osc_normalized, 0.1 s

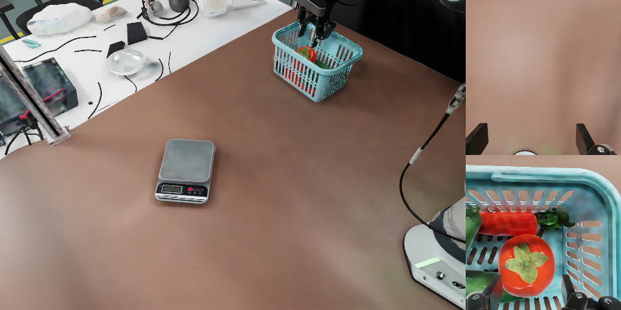R 674 -818 137, 12 11 -99, 99 -9 11, 62. L 503 548 469, -9 -4 -100, 19 -98 2, 88. Camera 149 -3 739, 44 -39 -81, -67 -75 -1

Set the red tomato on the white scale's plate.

[0.002, 0.003, -0.016, 0.000, 0.000, 0.000, -1.00, 0.000, 0.000, 0.000, 0.000, 0.000, 0.000, -1.00]
